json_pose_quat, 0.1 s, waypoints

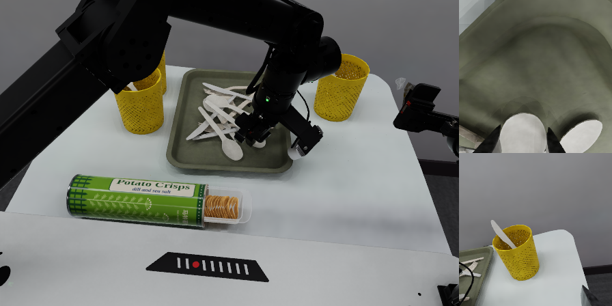R 242 -293 202, 98 5 -18, 1 -98 -22, 88. L 327 -58 26, 14 17 -97, -80 60 -1, 30. Camera -166 -13 507, 68 0 -73, 4 -100 3
{"right": {"position": [0.242, -0.293, 0.202], "rotation": [0.087, -0.764, 0.068, -0.636], "gripper": 0.088}, "left": {"position": [0.327, -0.058, 0.026], "rotation": [0.101, -0.445, 0.889, 0.047], "gripper": 0.030}}

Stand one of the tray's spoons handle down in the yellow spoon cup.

{"left": {"position": [0.331, -0.047, 0.083], "rotation": [0.127, -0.538, 0.833, -0.019], "gripper": 0.000}}
